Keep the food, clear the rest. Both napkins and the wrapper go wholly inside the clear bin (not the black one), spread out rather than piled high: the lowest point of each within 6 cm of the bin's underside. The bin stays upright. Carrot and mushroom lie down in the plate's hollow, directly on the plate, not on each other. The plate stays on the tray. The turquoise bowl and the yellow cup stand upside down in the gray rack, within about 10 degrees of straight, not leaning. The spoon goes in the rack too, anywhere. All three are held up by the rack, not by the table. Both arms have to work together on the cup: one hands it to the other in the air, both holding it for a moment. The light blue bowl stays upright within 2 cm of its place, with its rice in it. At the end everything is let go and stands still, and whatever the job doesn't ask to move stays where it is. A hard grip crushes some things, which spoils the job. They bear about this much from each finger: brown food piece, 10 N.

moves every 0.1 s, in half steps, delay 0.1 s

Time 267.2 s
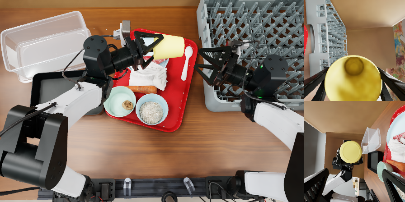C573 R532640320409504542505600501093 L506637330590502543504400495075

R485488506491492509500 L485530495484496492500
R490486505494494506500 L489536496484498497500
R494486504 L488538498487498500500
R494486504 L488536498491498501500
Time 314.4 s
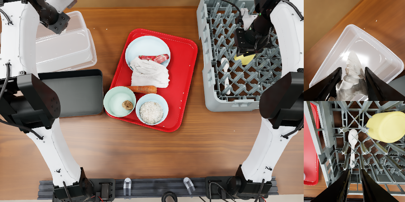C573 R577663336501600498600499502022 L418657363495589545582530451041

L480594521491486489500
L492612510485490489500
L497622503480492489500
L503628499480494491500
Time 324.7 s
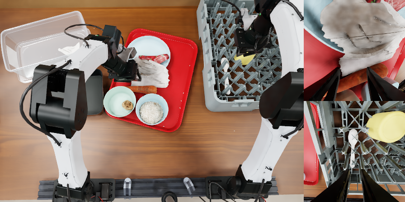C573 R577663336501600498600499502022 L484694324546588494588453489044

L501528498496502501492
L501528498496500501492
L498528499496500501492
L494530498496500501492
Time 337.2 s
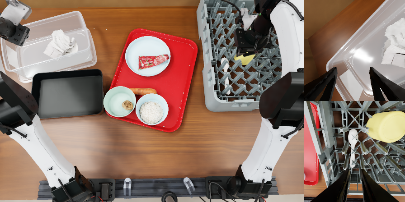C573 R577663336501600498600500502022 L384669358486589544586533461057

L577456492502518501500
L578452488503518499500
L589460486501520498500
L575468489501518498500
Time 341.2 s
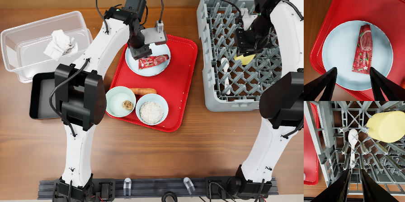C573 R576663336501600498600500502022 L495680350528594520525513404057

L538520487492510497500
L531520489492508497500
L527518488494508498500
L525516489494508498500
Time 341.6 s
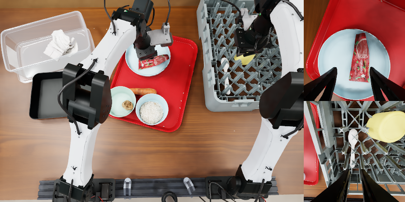C573 R576663336501600498600500502022 L500682350529594518521512403057

L525516487494508498500
L525518487494508498500
L519518487494506498500
L515514488494504498500
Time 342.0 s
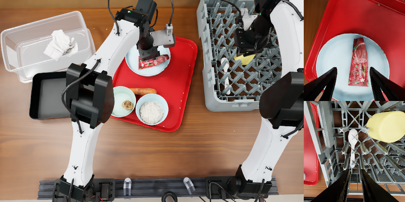C573 R576663336501600498600500502022 L502683349530594517519511403057

L509512491494504498500
L509512491494504498500
L509512491494504500500
L508512490494504500500
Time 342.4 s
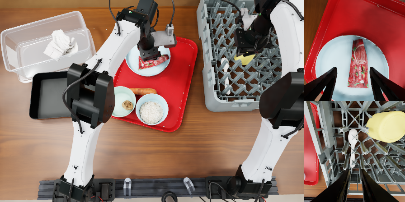C573 R576663336501600498600500502022 L503683349530594516519511402057

L507510492
L504506493
L503502497
hold
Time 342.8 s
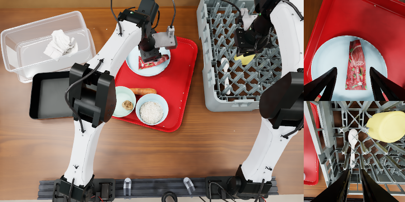C573 R576663336501600498600500502022 L504684348530594514518509402057

hold
hold
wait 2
L501526492
L500552481
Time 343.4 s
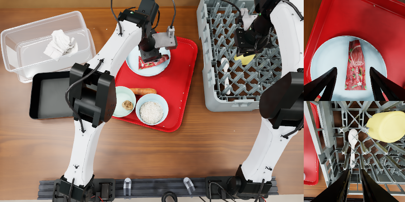C573 R576663336501600498600500502022 L504684349531594515517510402057

L497566476
L495550477
L496526494
L494530492
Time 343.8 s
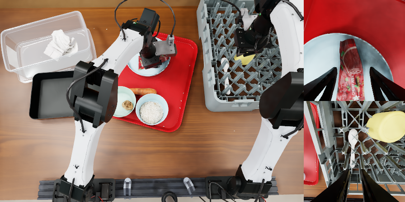C573 R576663336501600498600500502022 L505694347531594514517509402057

L493532489
L493532489
L494522494
L495514496
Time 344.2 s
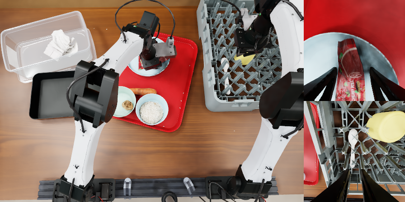C573 R576663336501600498600500502022 L505696347531594515517510402057

L498510499
L500506506
L499506504497498501495
L499504504500498500495
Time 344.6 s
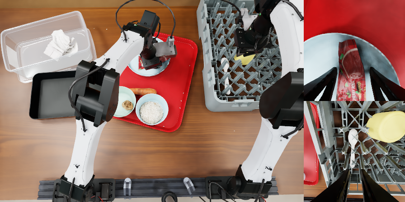C573 R576663336501600498600500502022 L505697348531594514517509402055

L497506501499498502495
L497506501499498502495
L497504501499498502495
L496504499499498502495
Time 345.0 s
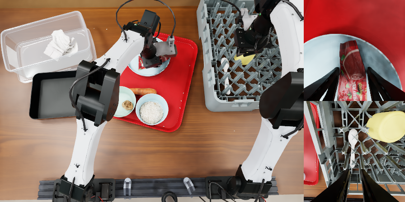C573 R576663336501600498600500502022 L505697348531594514516509402048

L496504501499498502495
L496504499499498502495
L496504499499498502495
L496504499499498502495
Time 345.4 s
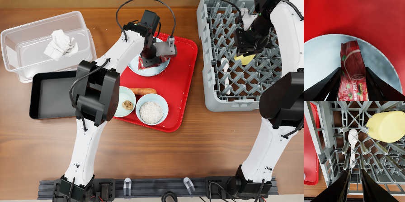C573 R576663336501600498600500502022 L505697348531594514516509402040

L496504499499498502495
L496504501499498502495
L496504499500498500495
L496504499500498500495
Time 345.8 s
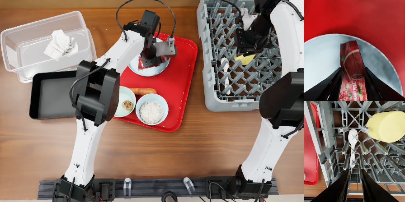C573 R576663336501600498600500502022 L505697348531594514517509402038

L503464511499500502509
L508424522
L511400529
L515394530513500494500
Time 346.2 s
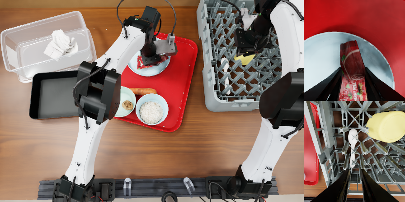C573 R576663336501600498600500502022 L505688350529595511517506402039

L511430516508500494500
L509462509506500496500
L507484504
L506490502
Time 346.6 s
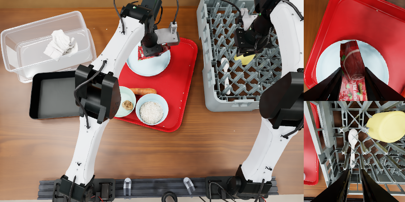C573 R576663336501600498600500502022 L505682351529595513518508402039

L506490502
L506490502
L506490502
L506492502
L506492502
L504492501
L504492501
L504494501
L502494501
L502496501
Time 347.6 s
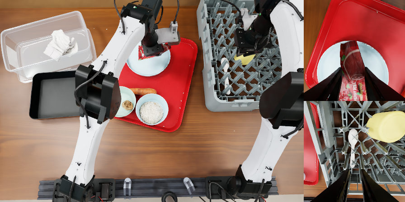C573 R576663336501600498600500502022 L506682351530594514518509402039

L502496501
L502496501
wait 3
L473488499502500501500
L445474501504498501500
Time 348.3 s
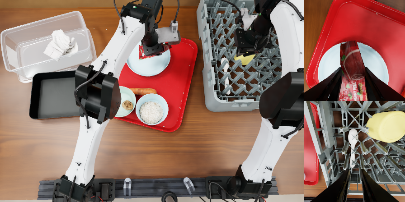C573 R576663336501600498600500502022 L506681351531594514518509402039

L422462499507498504500
L432448507510498501500
L427432511516500501500
L424432506516500503500
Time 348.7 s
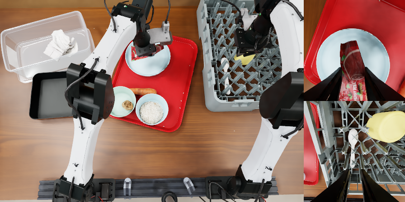C573 R576663336501600498600500502022 L497680351529594515520509402039

L415436501515502505500
L432448502513500504500
L427450503513500504500
L422452501513500504500
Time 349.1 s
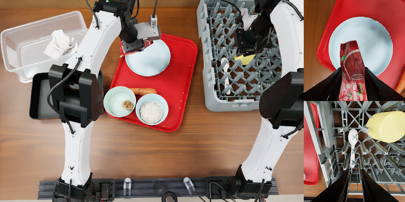C573 R576663336501600498600500502022 L487674352529594519521513403039

L410450499513500506500
L426454501513500504500
L426454501513502504500
L421460497513502506500
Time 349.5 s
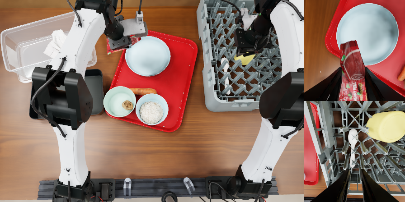C573 R576663336501600498600500502022 L476670353527593523523517404039

L411460495513502506500
L427464497511502504500
L427464499513502504500
L423468495513502504500
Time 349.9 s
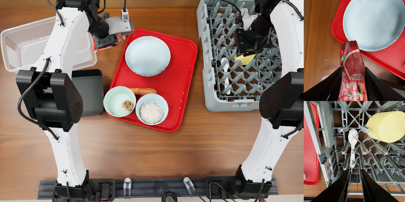C573 R576663336501600498600500502022 L464667354525593526524520405039

L416470493513502504500
L429470493511502504500
L428472495511502504500
L426474494511502504500
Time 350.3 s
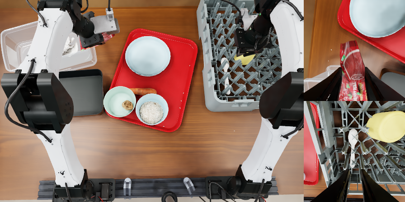C573 R576663336501600498600500502022 L452666354524592530525524406039

L416474493513502504500
L431474492511502504500
L429472491511502504500
L427472492511504504500
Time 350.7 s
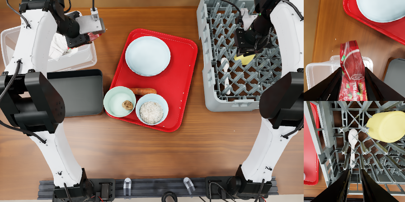C573 R576663336501600498600500502022 L441666354522592533527527407039

L420472494513504504500
L432472494513502504500
L431472498513502504500
L427472499513502504500
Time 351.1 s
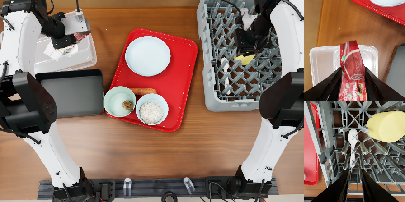C573 R576663336501600498600500502022 L429665354521591536528530409039

L418470500515504505500
L430474502513502504500
L430482502511502506500
L428490501509502505500
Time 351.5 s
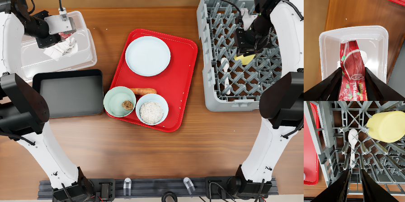C573 R576663336501600498600500502022 L418662354519589542529536411039

L417496504509502503500
L431508498
L430514496501502503500
L427512497503502503500
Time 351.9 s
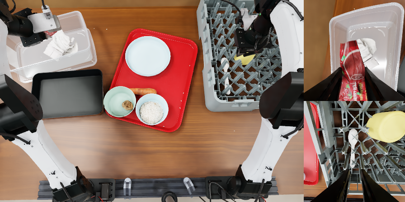C573 R576663336501600498600500502022 L406660355517587546530540413039

L417506502508502503500
L434508497
L444536496500502500500
L454560497494504498500
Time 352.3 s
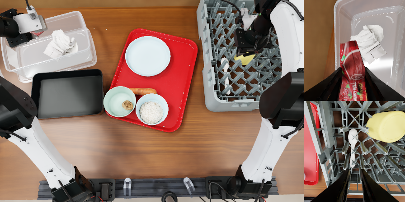C573 R576663336501600498600500502022 L395660355516586549530543415039

L458576499492504497500
L470590496489504496500
L477592492487502496500
L484590497489502496500
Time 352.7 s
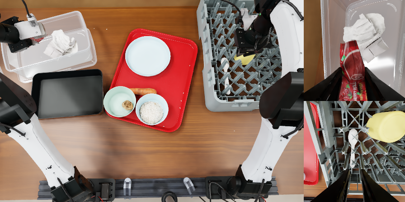C573 R576663336501600498600500502022 L392673355519588543530537412039

L488564498492502497500
L488564498494502498500
L488570498496502501500
L489558496
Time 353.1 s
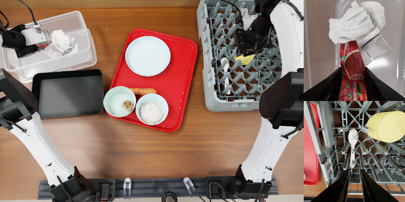C573 R576663336501600498600500502022 L391682357520589542530535412039

L495550484492500497500
L497538482491500497514
L495530484492500497514
L494528485494500498507
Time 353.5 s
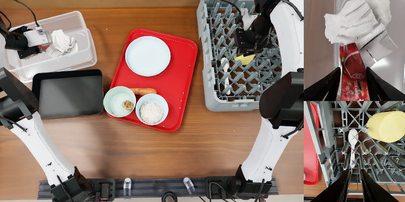C573 R576663336501600498600500502022 L391685357520589541530534411052

L494526487
L494524487
L495520490
L493472502503502503500
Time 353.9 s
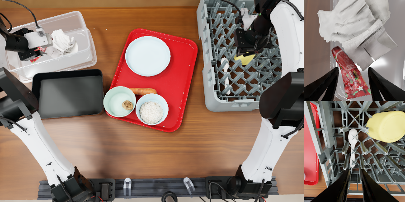C573 R576663336501600498600500502022 L390687355521589539531532410052

L492424516513502506500
L493374521523502512500
L495342521533502515500
L499358515527502513500
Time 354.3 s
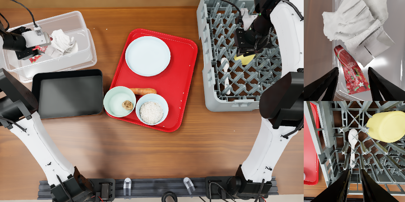C573 R576663336501600498600500502022 L390682356520589541530535411052

L525366496521508511500
L549394479513512506500
L569412464505518504500
L556424479507514504500
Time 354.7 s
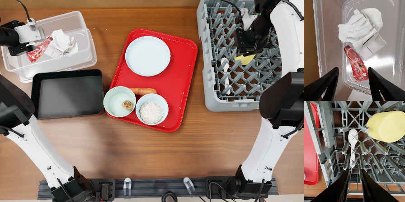C573 R576663336501600498600500502022 L393671352519588544526538411052

L566430478505518504500
L575438470503520505500
L585440461499522504500
L569438470503518505500
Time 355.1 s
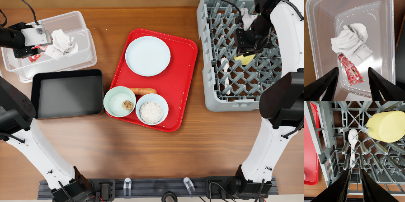C573 R576663336501600498600500502022 L403669347524590538518534408052

L565442471504518506500
L567452463501520504500
L578458456498522506500
L565456469500518506500
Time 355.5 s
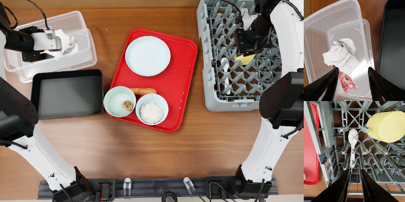C573 R576663336501600498600500502022 L413668341528591531510530405052

L564460467502518507500
L564466460500518506500
L573472453498520506500
L557468468500516506500
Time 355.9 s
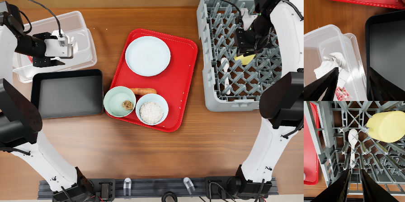C573 R576663336501600498600500502022 L424669334532592523501524403052

L557472468500516506500
L559478461497518508500
L573482453497520508500
L556476466500516506500
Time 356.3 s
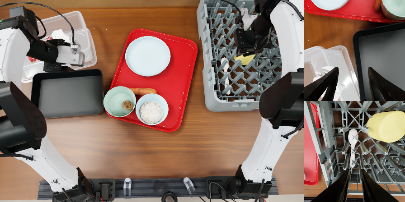C573 R576663336501600498600500502022 L435671328534593515492518402052

L553476467500516506500
L557482462500518506500
L570486454496520505500
L556480466501516504500
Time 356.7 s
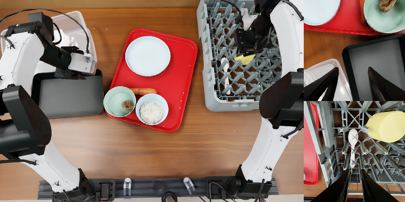C573 R576663336501600498600500502022 L445673321535594506482513402052

L553482467501516504500
L558484460499516504500
L570488456499520504500
L555484468501516504500
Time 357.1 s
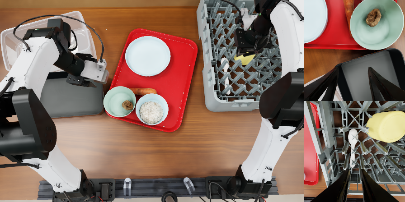C573 R576663336501600498600500502022 L454676315535593497473508404052

L553484467501514504500
L556486464499514504500
L566490459497516503500
L553486469501512503500
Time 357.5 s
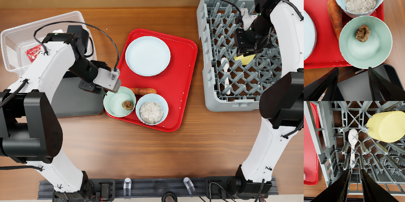C573 R576663336501600498600500502022 L464678308535593489463503407052

L545486473501508503500
L539482479501506503500
L538482481504508501500
L535482484504506501500
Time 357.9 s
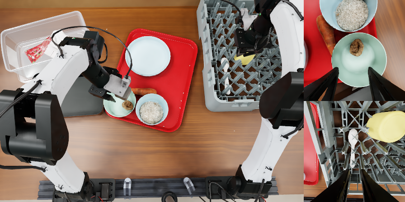C573 R576663336501600498600500502022 L471680304533593483457499410052

L528482486504504501500
L526480492506502500500
L522480492506502500500
L522480492504502499500
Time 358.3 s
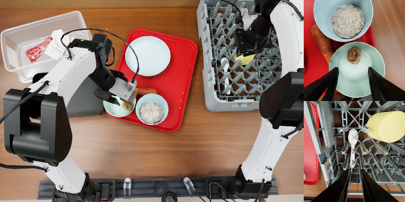C573 R576663336501600498600500502022 L474681301532592479454496411052

L522480492
L523480493504502499500
L519480494
L515478501507502498500
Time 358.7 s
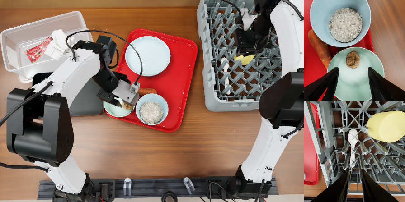C573 R576663336501600498600500502022 L476682300531592478453495412052

L511478504507500498500
L511478504507500498500
L511478504507500498500
L511478504507500498500
L509478505507498498500
